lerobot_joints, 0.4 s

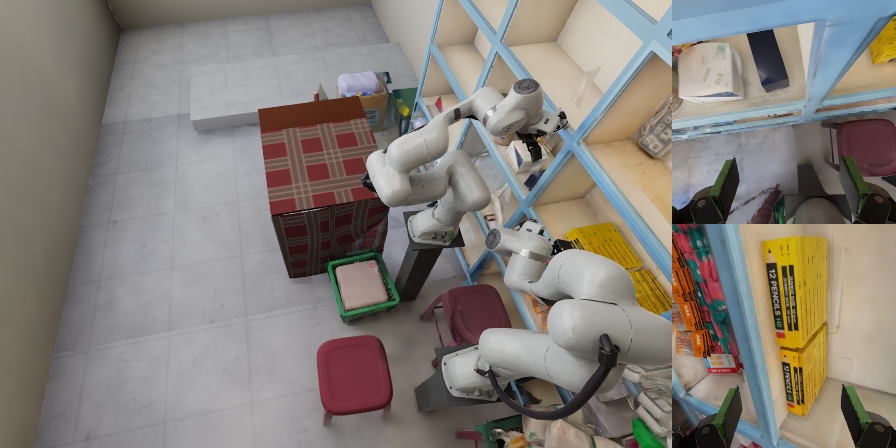R joints 79 -21 -6 -162 -82 118 45, 287 12 130, 88 -2 -47, 47 -1 88, 88. L joints 9 -87 7 -165 3 106 13, 246 369 291, 48 4 -88, 0 -100 -4, 88. Camera -555 -489 1264, 5 53 -85, 100 -9 0
{"right_j1.pos": 79.5, "right_j2.pos": -21.4, "right_j3.pos": -6.0, "right_j4.pos": -161.5, "right_j5.pos": -82.4, "right_j6.pos": 118.3, "right_j7.pos": 45.1, "right_grip.pos": 100, "left_j1.pos": 9.5, "left_j2.pos": -87.1, "left_j3.pos": 6.8, "left_j4.pos": -165.3, "left_j5.pos": 3.4, "left_j6.pos": 106.5, "left_j7.pos": 12.7, "left_grip.pos": 100}

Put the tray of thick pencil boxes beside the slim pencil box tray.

{"done": true}
